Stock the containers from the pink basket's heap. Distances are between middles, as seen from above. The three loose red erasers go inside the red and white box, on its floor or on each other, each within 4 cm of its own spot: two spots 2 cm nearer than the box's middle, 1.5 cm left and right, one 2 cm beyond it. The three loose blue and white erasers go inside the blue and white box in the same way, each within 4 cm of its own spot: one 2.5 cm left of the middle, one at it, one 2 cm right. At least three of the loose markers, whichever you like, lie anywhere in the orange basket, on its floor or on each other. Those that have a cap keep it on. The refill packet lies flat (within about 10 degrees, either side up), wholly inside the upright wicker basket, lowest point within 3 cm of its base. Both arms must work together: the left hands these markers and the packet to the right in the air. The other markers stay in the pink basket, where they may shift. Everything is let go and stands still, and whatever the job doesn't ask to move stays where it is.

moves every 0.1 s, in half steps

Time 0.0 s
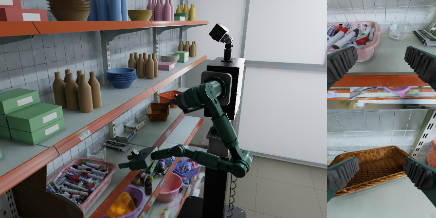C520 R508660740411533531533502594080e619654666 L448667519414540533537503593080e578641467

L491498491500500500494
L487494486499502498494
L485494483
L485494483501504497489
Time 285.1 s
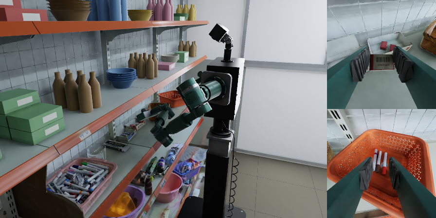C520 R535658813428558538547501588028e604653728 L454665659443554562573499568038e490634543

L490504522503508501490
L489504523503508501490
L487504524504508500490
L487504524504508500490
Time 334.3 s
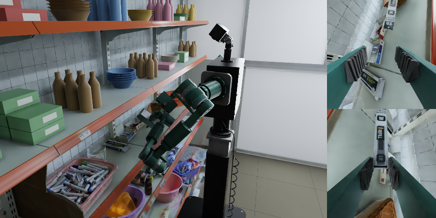C520 R481660674431557457430431520026e586644743 L466655613464555576580560495047e479642493

R502500528 L483502477501494497500
R501500522 L488500484501494497500
R501500522501500502490 L490500483501494497500
R503500525500500504490e523498511 L486502480501494497500
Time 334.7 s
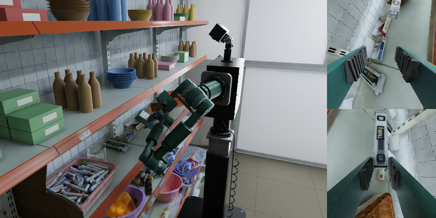C520 R481660679430556456432430519026e589642747 L463655609462554575581558499047e480642489

R504502527e523498511 L483502477503494496500
R504502527501500502490 L485502476503494496500e519510480
R502500528502498504490 L485502478501494497500e519512484
R502500528 L485502478501494497500
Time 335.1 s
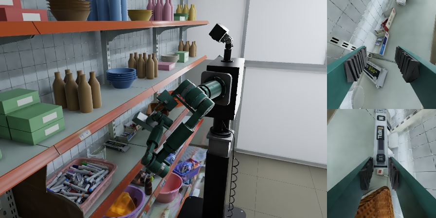C520 R482660684429555456433428518026e593641751 L459656604460554574582557503047e483643484

R502500528499500503490 L485500476503492496500
R502500528 L485502476503492496500
R503502530501500502490 L485502478501494497500
R501500526 L485500478501494497500
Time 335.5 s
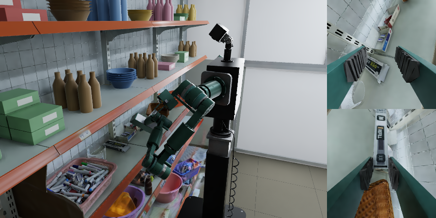C520 R482660690428554456434427518026e597638755 L456656600457554573583555509047e484643480

R502500528501500502490 L485500478503494496500
R504500527500498504490 L485502476503494496500e517508483
R504500527 L483502477501492497500e518508487
R502500528 L485502478501492497500
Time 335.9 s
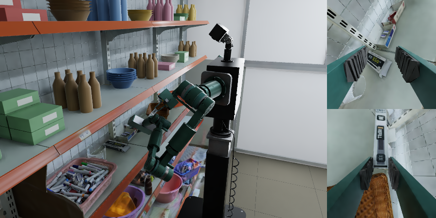C520 R483660696428552455436426518026e600635758 L453656595455553571584553514047e487644476

R502500528501500502490e517494508 L486500480503494496500
R502500528502500504490e519494507 L485500478503494496500
R504502527 L485500476503494496500
R502500528499500503490 L485502476503494496500
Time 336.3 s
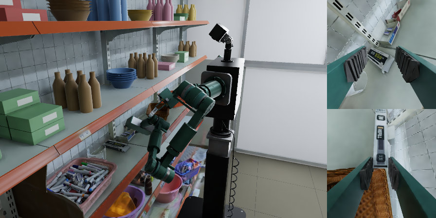C520 R483660702427551455437424517026e603633761 L449656590452553570584550519047e488644473

R502500528500500504490 L485502478501492497500e516506488
R504500527 L485500478501494497500e517508490
R504500527501498502490 L485500478503494496495
R502502528 L485502476503492496495
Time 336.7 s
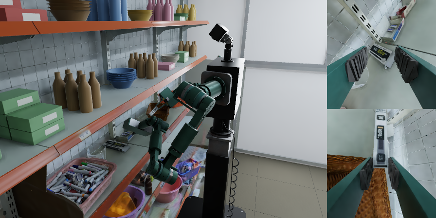C520 R484660708426549455439423516026e606630764 L446656585450553568584548524044e491644470

R502500528499500503490 L485502478503494496500
R502500528 L485502478503494496500
R502500528501500502490 L485500478501494497500
R501500526502500504490 L485500478502494499500
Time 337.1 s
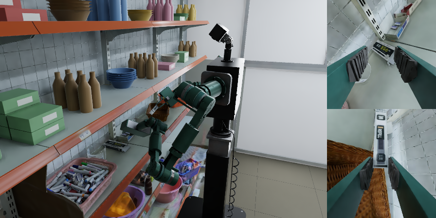C520 R484660714425548455441421516026e608627766 L443655581448553567584546529043e492643466

R502500528 L485500476504492498500
R504502527499500503490 L486502475503492496500
R502500528 L485502478503494496500
R503500525501500502490 L486502480503494496500
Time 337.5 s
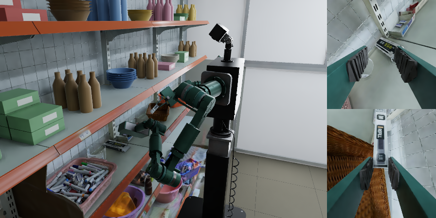C520 R485660720424546455442420516026e611624768 L439655576446552566583544534043e494643462

R504500527 L485500478503494496500
R502500528501500502490 L485500476501494497500
R502500528500498504490 L485502476501492497500e516504492
R502500528 L485502476504492498500e519506493
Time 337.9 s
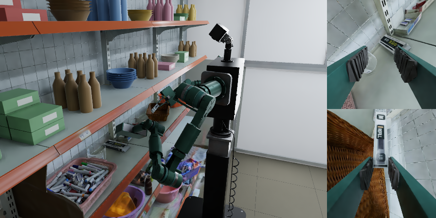C520 R485660725423545454444418514026e613622770 L436655571443552564582541539043e496643460

R502500528 L488502479504494498500
R501498526501500502490 L487502477503494496500
R502500528502500504490e510502498 L485500476503492496500
R502500528e509504496 L485500478503492496500
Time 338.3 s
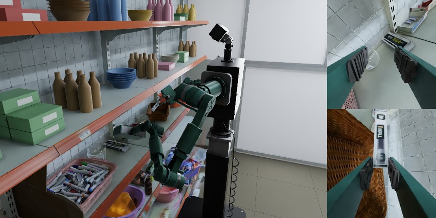C520 R485660732422544455446417514026e614621770 L433655566441552562581539545043e499642457

R503500525499500503490 L485500478503494496500
R503500525 L485500478502494499500
R504500527499500503490 L485502478502494499500
R502500528 L485502476503492496500
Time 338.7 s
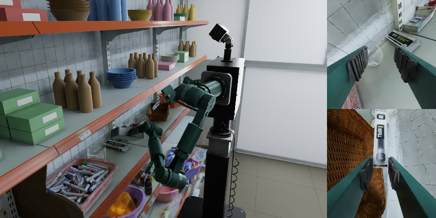C520 R486660737422542454447416514026e615621770 L430655561439552560579537549043e500641454

R502500528501500502490 L485500476503492496500
R503500525 L487502477503494496500
R503500525499500503490 L487502477504494498500
R501500522 L485500478504494498500
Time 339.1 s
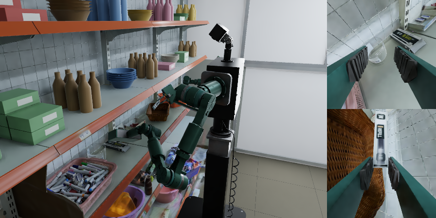C520 R487660743421541454449415513026e615621771 L427655556437551558577534554043e502641452

R501500517 L485500476503492496500
R501500517501500502490 L485500476503492496500
R501500517 L485502476504492498500
R502500514501500502490 L487502477502494499500
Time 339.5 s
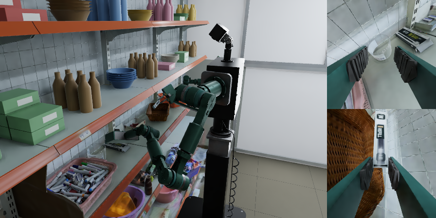C520 R487660747421540454450415513026e615621770 L423656551435551556575531559043e503640450

R502500508 L488502479501494497495
L485500478503492496495
L485500476504492498500
L485502476504494498500
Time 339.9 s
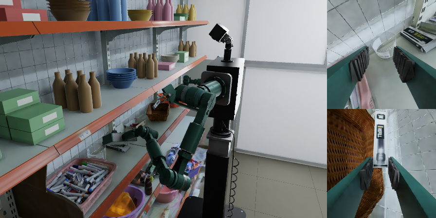C520 R487660747420540454450414513026e616621770 L420656546433551553572529563040e505640448

L487502477504494498500
L487500477503494496500
L485500478503494496500
L485500476504492498500
